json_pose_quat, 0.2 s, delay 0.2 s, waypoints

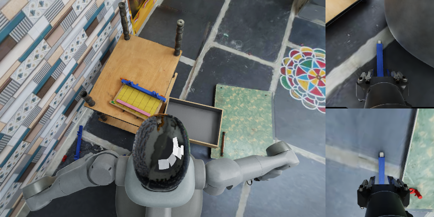R 85 -694 35, 1 -26 -97, 100 2 0, 42. L 83 358 34, 13 -22 -97, -85 -52 0, 44. Camera -41 0 1533, 36 2 -93, 9 -100 2
{"right": {"position": [0.085, -0.694, 0.035], "rotation": [0.094, 0.694, 0.708, -0.091], "gripper": 0.042}, "left": {"position": [0.083, 0.358, 0.034], "rotation": [0.066, 0.864, -0.486, 0.114], "gripper": 0.044}}

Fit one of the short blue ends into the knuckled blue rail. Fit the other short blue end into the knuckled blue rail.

{"right": {"position": [0.087, -0.696, 0.027], "rotation": [0.093, 0.697, 0.705, -0.090]}, "left": {"position": [0.085, 0.357, 0.028]}}
